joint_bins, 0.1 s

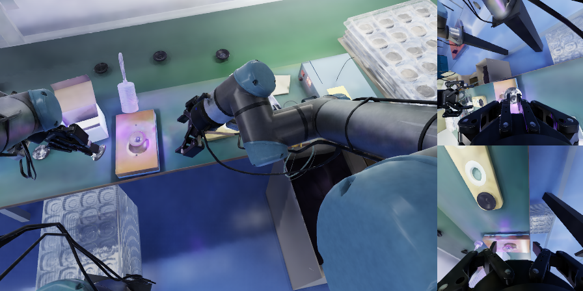R joints 116 -66 112 -155 -56 -68, 433 214 94, 0 62 -78, -99 -13 -10, 87. L joints 113 -84 126 -120 -125 23, 366 436 98, 7 -59 -80, -5 80 -60, 20. Camera 40 29 751, 49 10 -86, 13 -99 -4

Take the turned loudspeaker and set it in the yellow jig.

127 130 133 114 135 135 255 130 131 125 137 122 136 0
